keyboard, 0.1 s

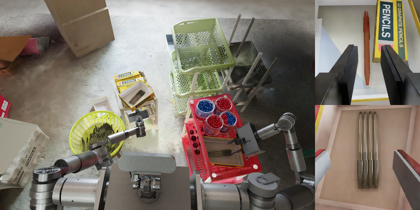R 408 1032 383, -53 84 -5, -9 1 100, 52. L -163 1353 802, -14 71 69, 96 -7 27, 18. Camera 1700, 0 84 54, 100 0 0

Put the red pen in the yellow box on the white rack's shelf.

L> d1 f2 s4 x1
